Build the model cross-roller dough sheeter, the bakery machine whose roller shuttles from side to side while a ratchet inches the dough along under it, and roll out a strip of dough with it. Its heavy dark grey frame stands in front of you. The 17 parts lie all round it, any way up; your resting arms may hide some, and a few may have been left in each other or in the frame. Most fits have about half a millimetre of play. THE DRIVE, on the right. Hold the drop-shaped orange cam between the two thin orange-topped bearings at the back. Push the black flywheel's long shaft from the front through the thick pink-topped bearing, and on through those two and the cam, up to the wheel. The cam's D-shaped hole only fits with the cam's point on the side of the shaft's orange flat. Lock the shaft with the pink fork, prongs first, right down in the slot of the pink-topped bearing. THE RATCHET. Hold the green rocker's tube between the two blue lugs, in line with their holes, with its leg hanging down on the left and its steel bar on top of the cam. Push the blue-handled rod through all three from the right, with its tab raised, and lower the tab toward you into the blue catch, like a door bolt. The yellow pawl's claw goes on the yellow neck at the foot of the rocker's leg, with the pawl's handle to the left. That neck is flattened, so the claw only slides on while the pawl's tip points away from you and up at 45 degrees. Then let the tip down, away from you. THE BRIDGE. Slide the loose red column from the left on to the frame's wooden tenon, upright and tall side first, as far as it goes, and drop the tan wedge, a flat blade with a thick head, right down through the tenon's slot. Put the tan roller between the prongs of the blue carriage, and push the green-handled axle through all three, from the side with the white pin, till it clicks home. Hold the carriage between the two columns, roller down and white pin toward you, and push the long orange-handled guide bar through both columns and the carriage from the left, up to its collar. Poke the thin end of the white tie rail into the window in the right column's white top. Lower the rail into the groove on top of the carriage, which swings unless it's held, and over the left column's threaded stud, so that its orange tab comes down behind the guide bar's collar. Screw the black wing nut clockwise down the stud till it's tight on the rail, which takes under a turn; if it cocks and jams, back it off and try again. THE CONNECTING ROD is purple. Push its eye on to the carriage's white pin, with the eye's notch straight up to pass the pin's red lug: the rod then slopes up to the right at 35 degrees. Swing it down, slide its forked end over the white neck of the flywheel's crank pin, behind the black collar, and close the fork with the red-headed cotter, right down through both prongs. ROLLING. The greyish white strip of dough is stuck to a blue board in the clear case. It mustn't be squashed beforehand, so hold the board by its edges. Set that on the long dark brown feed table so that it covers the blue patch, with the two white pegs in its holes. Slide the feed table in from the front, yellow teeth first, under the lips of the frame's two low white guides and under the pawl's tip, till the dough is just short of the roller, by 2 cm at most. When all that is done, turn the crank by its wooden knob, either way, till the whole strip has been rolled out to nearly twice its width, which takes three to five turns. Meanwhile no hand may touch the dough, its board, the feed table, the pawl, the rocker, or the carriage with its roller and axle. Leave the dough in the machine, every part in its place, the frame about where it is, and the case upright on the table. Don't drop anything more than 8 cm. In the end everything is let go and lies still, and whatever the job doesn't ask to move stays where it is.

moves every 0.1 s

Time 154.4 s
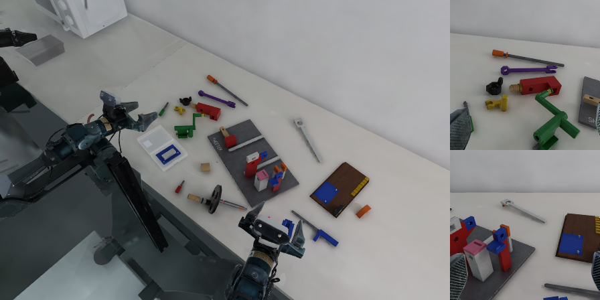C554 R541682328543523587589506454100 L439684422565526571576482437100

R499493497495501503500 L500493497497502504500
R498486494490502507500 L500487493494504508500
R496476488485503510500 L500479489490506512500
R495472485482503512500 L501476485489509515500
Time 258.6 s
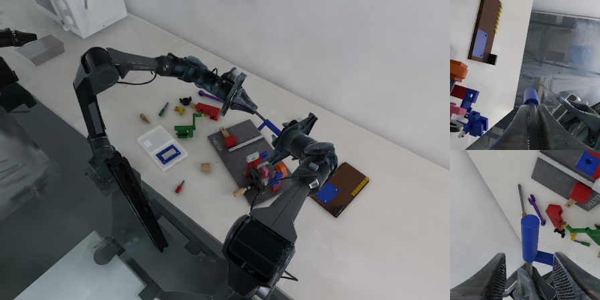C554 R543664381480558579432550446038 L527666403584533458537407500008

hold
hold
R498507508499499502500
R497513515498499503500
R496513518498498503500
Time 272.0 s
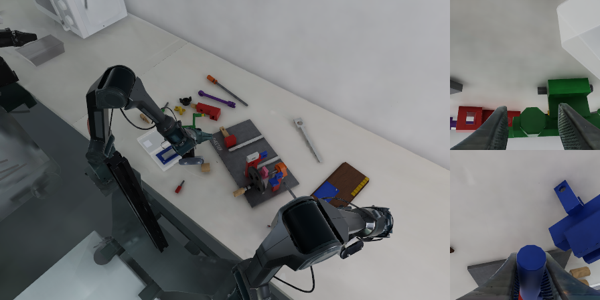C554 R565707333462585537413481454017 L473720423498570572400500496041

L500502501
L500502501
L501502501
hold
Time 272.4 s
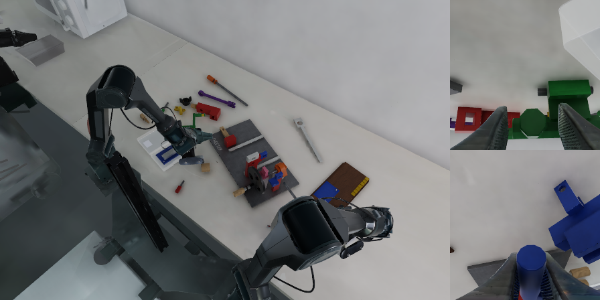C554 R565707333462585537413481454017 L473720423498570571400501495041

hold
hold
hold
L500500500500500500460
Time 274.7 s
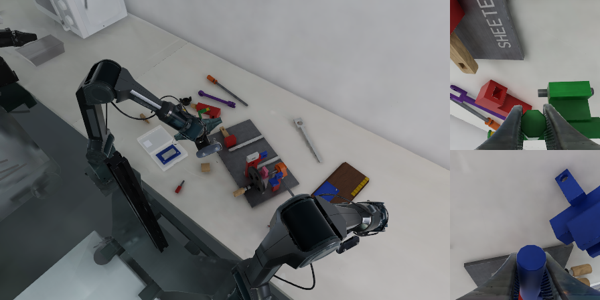C554 R564707336461585536413480454017 L485709419504579561409528470018

L526480493492484480490
L527480493492484479490
L529479492491485479490
L531479491491485478490
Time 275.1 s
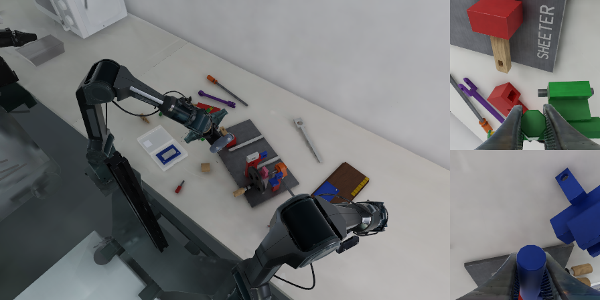C554 R564707336461585536413480454017 L493704417510582556423542452018

L532478491491485478490
L533477491490485478490
L533477491490486478490
L533478490490486479490
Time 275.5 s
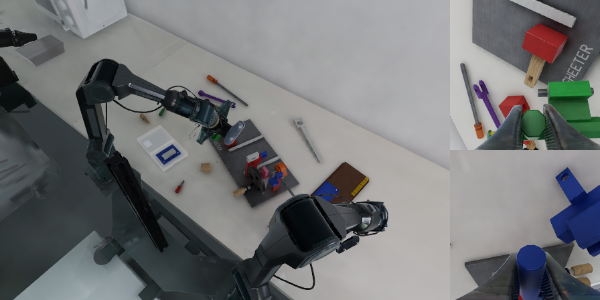C554 R564707336462585536413480454017 L502698415519584551443552436018

L534478490490486479490
L535478490490486479490
L536477490489486478490
L536476489489486478490
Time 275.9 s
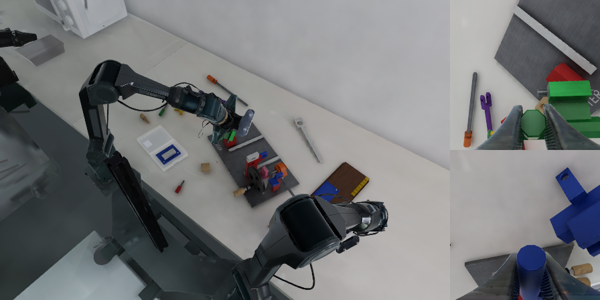C554 R564707336462585536413480454017 L512693413529584547465555424018

L536476488489486478490
L537475488489486478490
L538475485488487478490
L539475482488488478490
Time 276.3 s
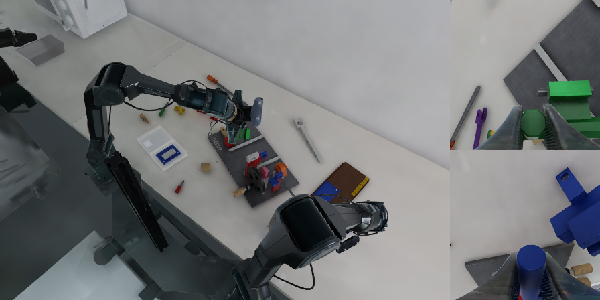C554 R564707336462585536413480454017 L522688411538581544490551414018

L539477480487488478490
L539478478487488478490
L539480477486487479490
L539481475486487479490
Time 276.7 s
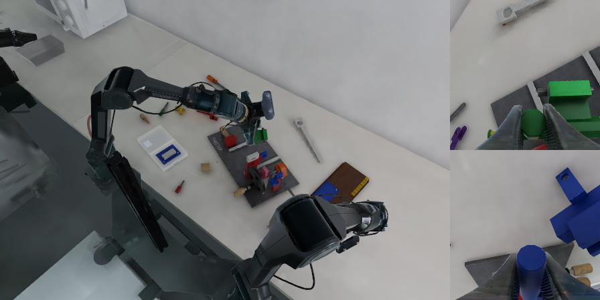C554 R564707336462585536413480454017 L533685406547578541514540409018

L539484472485487479490
L538487470484488480490
L536491468484488481490
L532494468485489482490
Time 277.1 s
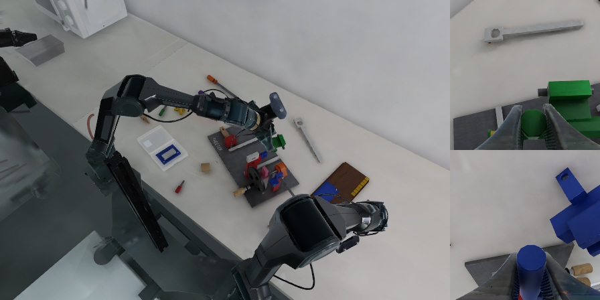C554 R564707336462585536413480454017 L544686399554576538535521409018

L524493474489492486490
L516495477491495488490
L510496480493497490490
L508496481494497491490
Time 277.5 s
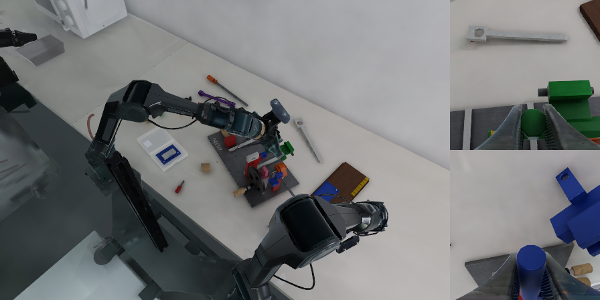C554 R564707336462585536413480454017 L547688393557574536544509411018

L506497482495499493490
L503497485497500495490
L501496488498501495490
L500496490499502496490
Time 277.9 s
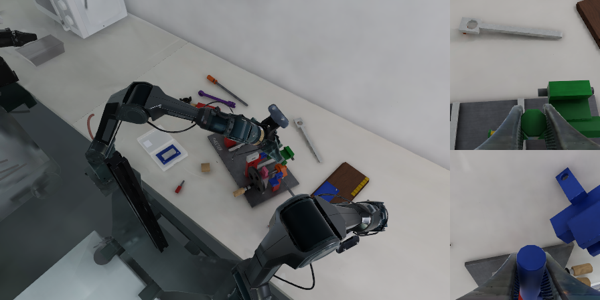C554 R564707336462585536413480454017 L547692391557574535547506412018

L499495490500502496490
L499492489500502495490
L500489489499502495490
L502486490499503495490
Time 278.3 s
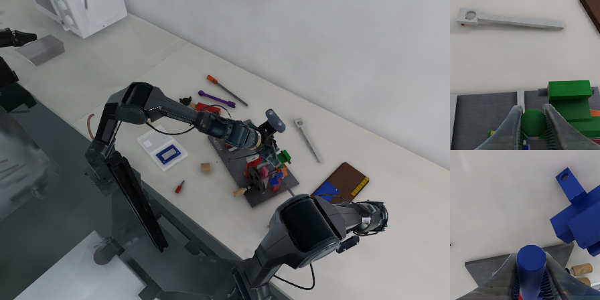C554 R564707336462585536413480454017 L545695390557574536547507412018

L504483492499503495490
L504482492499502495490
L504482493499502495490
L504483493499502495490
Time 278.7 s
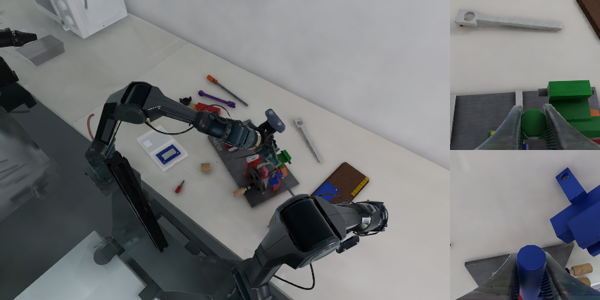C554 R564707336462585536413480454017 L545694389558574535546506412018

L504485494500502496490
L503491496500501497490
L502496498
L502497499
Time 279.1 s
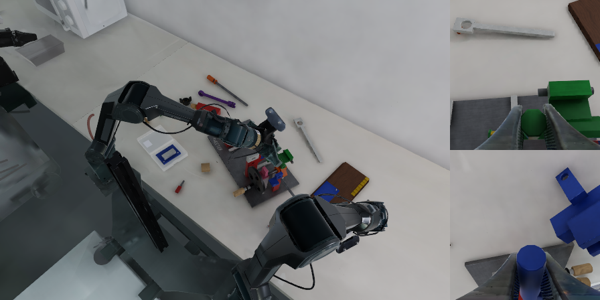C554 R564707336462585536413480454017 L546691388560572534545504411018

L501498500
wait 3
L500499499500501499490
L500498497501502497490
L500499497501502498490
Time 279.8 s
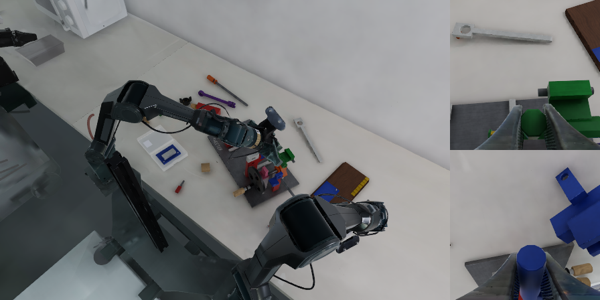C554 R564707336462585536413480454017 L547690388563570534545503411018

L499502498
L498504500
L497504501
L496506500
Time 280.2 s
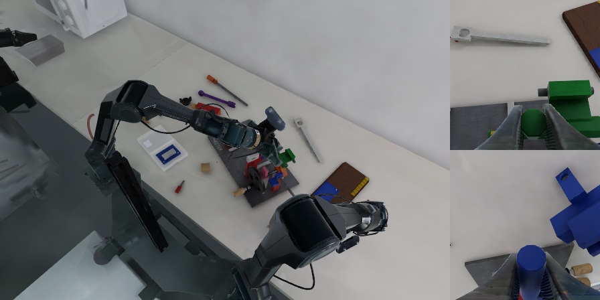C554 R564707336462585536413480454017 L547689387564570533544503410018

L495507499
L495508498
L495508498
L496505498
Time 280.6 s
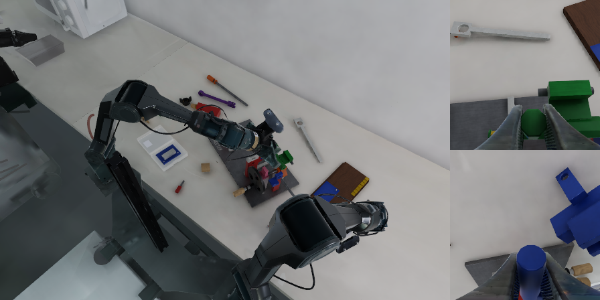C554 R564707336462585536413480454017 L546691387563570534544503410018

L497504499
L498502500
L499502500
L499503500
L499503499
L500503498
L500502498
